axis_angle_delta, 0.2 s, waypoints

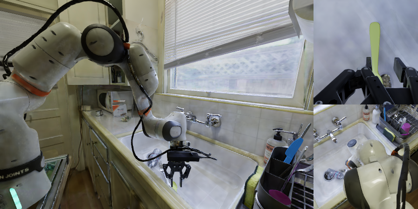R 558 -107 76, -12 -20 -97, -91 42 3, 36. Camera 240 -533 566, 44 88 -18, 90 -44 0

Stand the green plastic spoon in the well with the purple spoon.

position: 0.2 -0.9 -4.7; rotation: 0.96 -0.08 -0.26 1.6
